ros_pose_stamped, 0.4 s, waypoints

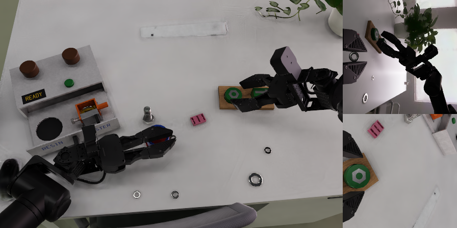R 579 -195 44, 40 58 -71, 83 -57 0, 63. L 440 19 83, 25 -96 -9, -97 -25 0, 18. Camera 147 37 767, 47 -4 -88, -8 -100 0
right_pose: {position: {x: 0.5787, y: -0.1953, z: 0.0442}, orientation: {x: -0.818, y: -0.431, z: -0.337, w: 0.177}}
right_gripper: {position: 0.0628}
left_pose: {position: {x: 0.4398, y: 0.0190, z: 0.0832}, orientation: {x: 0.585, y: -0.451, z: 0.532, w: 0.413}}
left_gripper: {position: 0.0180}

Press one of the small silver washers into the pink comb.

right_pose: {position: {x: 0.5568, y: -0.1758, z: 0.0624}, orientation: {x: -0.842, y: -0.349, z: -0.336, w: 0.238}}
right_gripper: {position: 0.0487}
left_pose: {position: {x: 0.4422, y: 0.0197, z: 0.0884}, orientation: {x: 0.582, y: -0.450, z: 0.537, w: 0.413}}
left_gripper: {position: 0.0000}
